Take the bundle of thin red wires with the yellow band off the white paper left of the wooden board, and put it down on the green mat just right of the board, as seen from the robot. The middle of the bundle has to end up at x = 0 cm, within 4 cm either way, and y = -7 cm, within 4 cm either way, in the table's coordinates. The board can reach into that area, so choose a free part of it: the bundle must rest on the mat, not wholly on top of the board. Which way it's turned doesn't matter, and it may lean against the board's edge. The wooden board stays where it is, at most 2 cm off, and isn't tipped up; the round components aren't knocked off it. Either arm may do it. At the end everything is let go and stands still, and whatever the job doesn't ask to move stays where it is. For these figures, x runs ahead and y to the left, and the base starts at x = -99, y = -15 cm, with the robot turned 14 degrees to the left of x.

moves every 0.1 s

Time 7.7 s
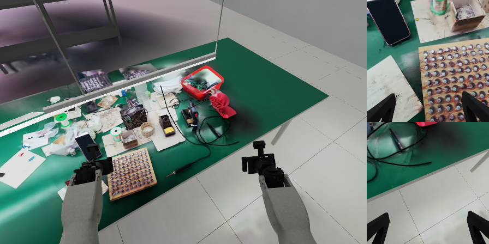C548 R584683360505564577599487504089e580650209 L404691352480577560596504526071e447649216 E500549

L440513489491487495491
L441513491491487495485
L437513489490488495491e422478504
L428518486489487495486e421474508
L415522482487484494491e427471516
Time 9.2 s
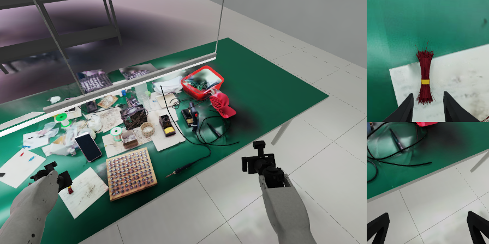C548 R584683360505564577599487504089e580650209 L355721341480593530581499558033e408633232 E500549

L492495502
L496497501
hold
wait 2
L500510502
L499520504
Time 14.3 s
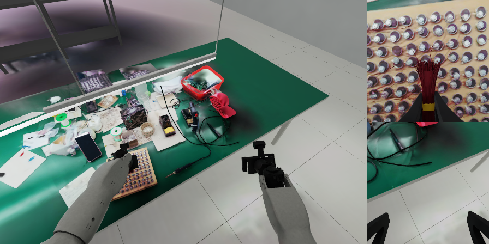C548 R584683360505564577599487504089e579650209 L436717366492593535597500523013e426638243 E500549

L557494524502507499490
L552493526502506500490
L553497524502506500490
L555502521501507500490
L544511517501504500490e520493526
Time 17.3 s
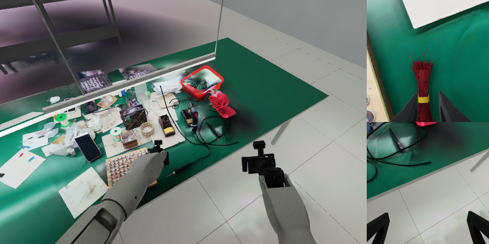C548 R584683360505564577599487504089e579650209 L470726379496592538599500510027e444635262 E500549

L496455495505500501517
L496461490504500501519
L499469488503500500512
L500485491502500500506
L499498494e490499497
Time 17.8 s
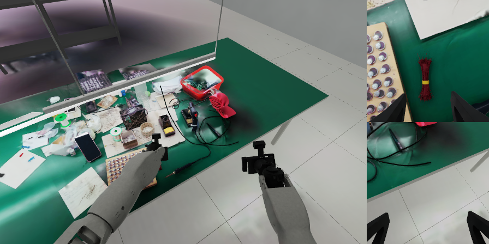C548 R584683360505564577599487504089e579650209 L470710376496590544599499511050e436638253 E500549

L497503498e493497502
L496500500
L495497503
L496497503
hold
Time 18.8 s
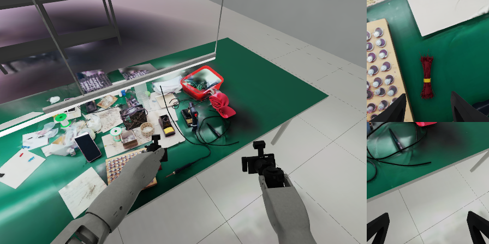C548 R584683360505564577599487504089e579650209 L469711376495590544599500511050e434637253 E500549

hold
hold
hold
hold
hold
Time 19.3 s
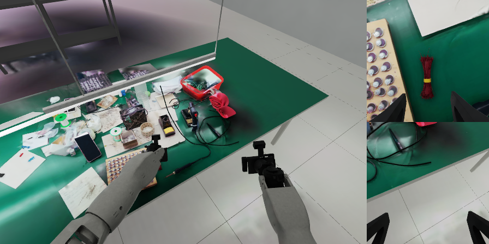C548 R584683360505564577599487504089e579650209 L469711376495590544599500511050e434637253 E500549

hold
hold
hold
hold
hold
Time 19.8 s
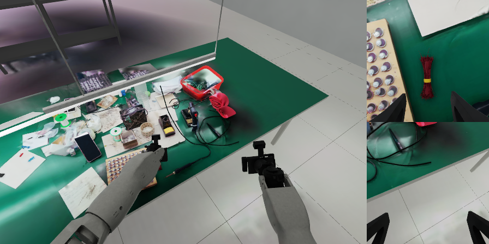C548 R584683360505564577599487504089e579650209 L469711376495590544599500511050e434637253 E500549

done
